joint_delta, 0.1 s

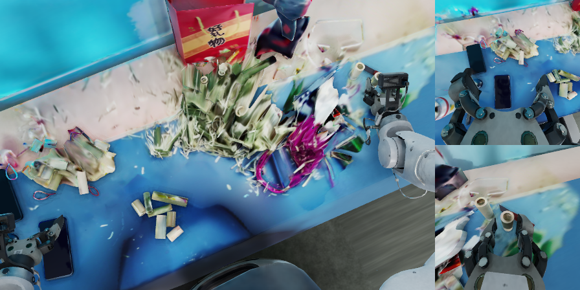R joints -32 -19 -18 -69 23 8 -39, 461 -611 42, 88 -32 -34, -34 -94 0, 43. L joints 84 -85 -118 -116 61 -33 -70, 447 352 179, 76 -21 -62, -24 -97 3, 121. Camera 226 -12 1148, 22 -10 -97, -40 -91 0

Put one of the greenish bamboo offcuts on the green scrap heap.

R506554499417487528488501
